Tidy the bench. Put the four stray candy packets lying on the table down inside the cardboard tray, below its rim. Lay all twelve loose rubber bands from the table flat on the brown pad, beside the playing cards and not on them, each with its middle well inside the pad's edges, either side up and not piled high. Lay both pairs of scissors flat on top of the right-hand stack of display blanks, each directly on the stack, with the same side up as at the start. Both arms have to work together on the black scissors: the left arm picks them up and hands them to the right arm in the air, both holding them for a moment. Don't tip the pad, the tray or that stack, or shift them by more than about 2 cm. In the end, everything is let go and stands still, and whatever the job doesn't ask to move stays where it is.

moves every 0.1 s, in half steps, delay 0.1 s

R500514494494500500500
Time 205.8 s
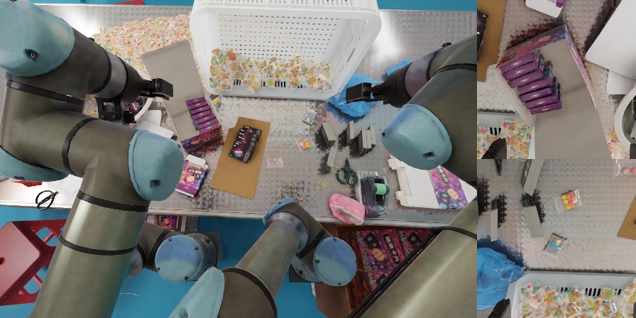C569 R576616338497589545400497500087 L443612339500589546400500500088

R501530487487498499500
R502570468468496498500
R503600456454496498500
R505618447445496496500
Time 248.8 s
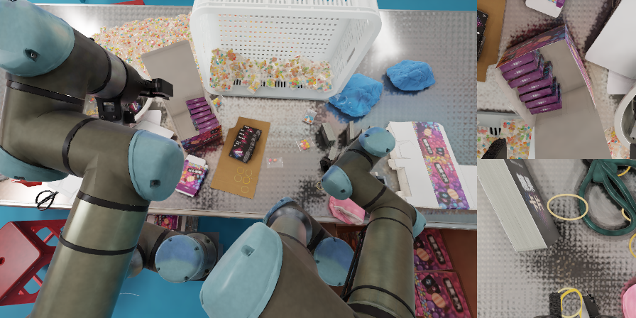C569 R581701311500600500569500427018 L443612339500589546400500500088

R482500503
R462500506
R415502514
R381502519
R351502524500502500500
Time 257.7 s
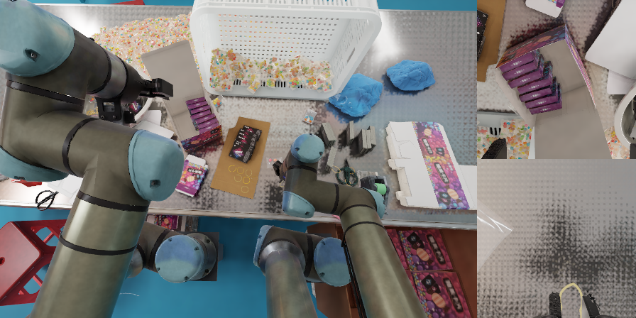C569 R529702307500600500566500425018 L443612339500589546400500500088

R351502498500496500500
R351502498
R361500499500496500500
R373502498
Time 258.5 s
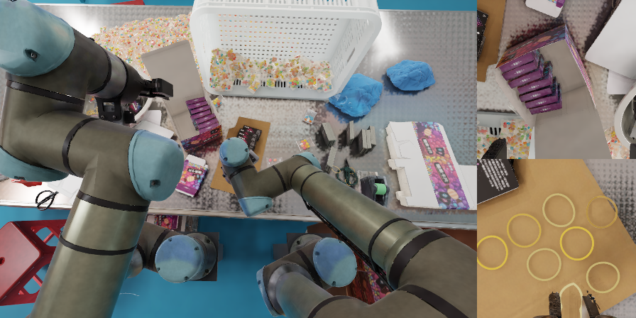C569 R494709307500600500568500427018 L443612339500589546400500500088

R502526499500498500516
R501512498500498500516
R502502499500498500515
hold
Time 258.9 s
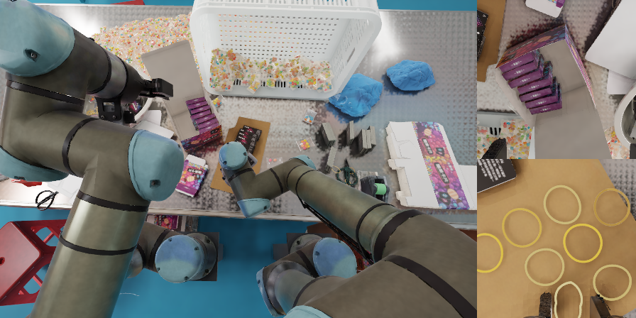C569 R494712307500600500569500427034 L443612339500589546400500500088

hold
hold
hold
hold
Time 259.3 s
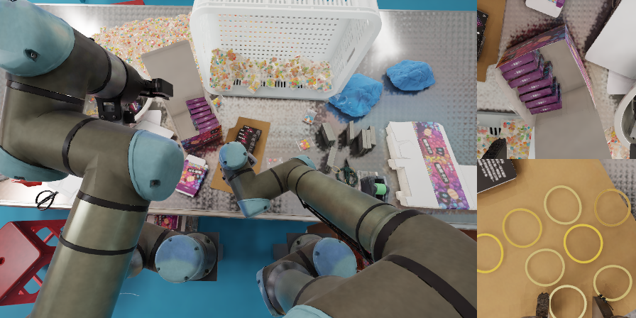C569 R494712307500600500569500428034 L443612339500589546400500500088

hold
R500482500
R500464500
R511424503
R522398505
R557408512502518499500
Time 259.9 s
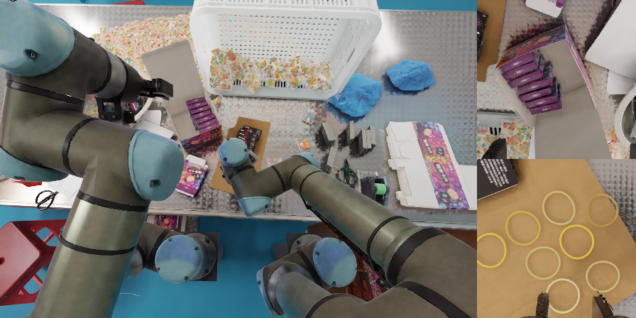C569 R496701307500600500569500428034 L443612339500589546400500500088

R585438517500536500500
R624476524500552500500
R639490526500554500500
R649500525500556500500
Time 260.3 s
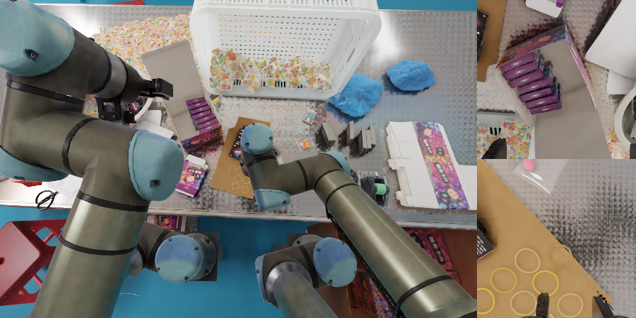C569 R516694311500600500547500412034 L443612339500589546400500500088

R649498525500556500500
R651498525500554500500
R652500527500554500500
R652500527500554500500
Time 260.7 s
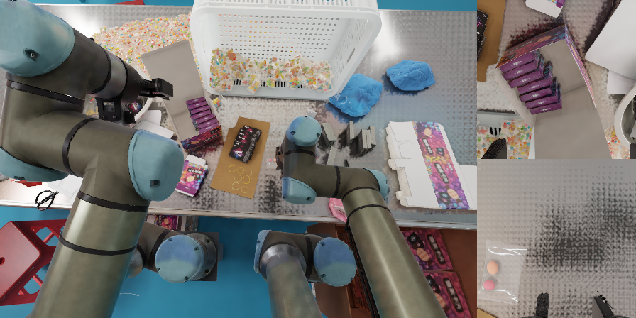C569 R543693316500600500514500401034 L443612339500589546400500500088

R650500527500554500500
R649500525500554500500
R652498527500554500500
R650498527500556500500
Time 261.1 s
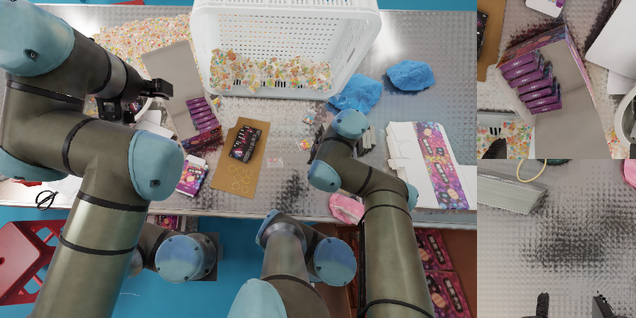C569 R571694320500600500480500402034 L443612339500589546400500500088

R650498529500554500500
R618516523500542500500
R589530516500532500500
R541544508500516500500
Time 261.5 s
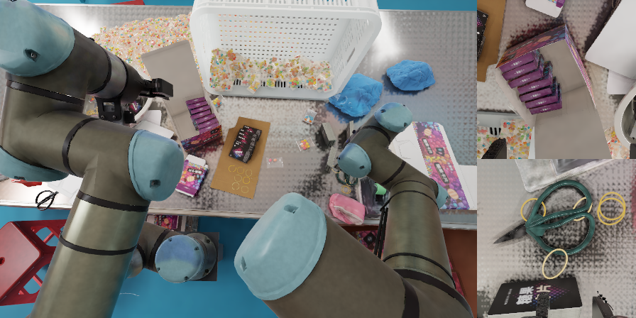C569 R593696325500600500453500412034 L443612339500589546400500500088

R517546502500508500500
R500530500
R500512500
hold
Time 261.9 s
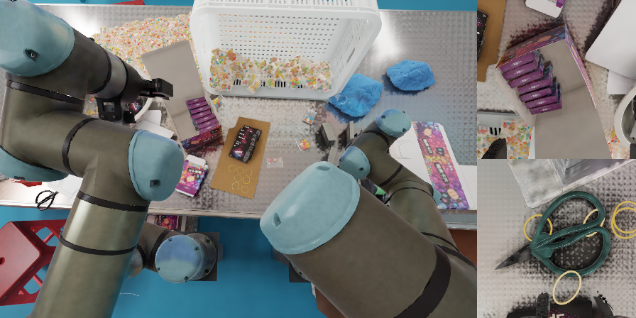C569 R595702325500600500450500413034 L443612339500589546400500500088

hold
R500514500
R500528500
R500546500
R500552500
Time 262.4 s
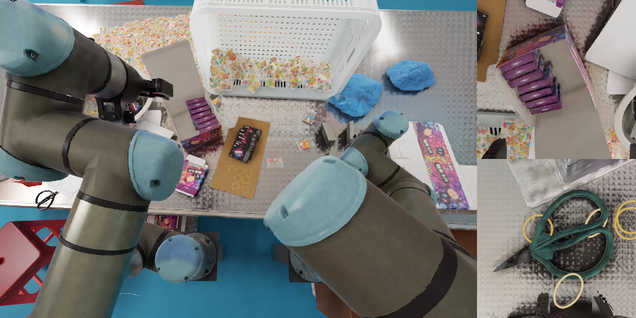C569 R595707325500600500450500413034 L443612339500589546400500500088

R499548498
R498536499
R500520500
R500514500
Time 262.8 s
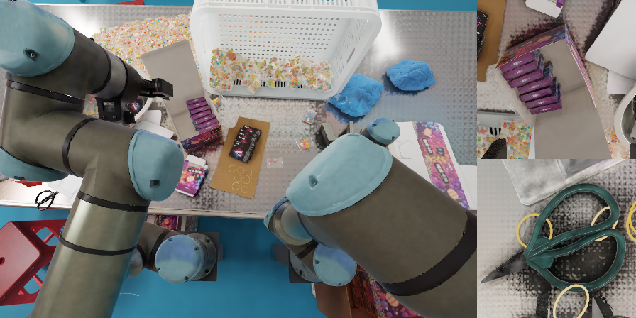C569 R595713325500600500450500413034 L443612339500589546400500500088

R500506500
R498504499
hold
hold
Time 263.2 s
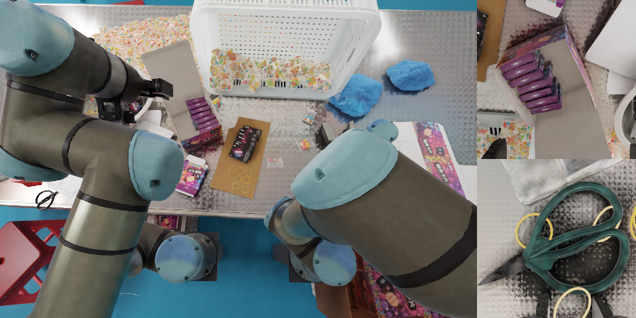C569 R595714325500600500450500413034 L443612339500589546400500500088

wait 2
R500500500500500500482
R500500500500498500482
R500500500500498500482
hold
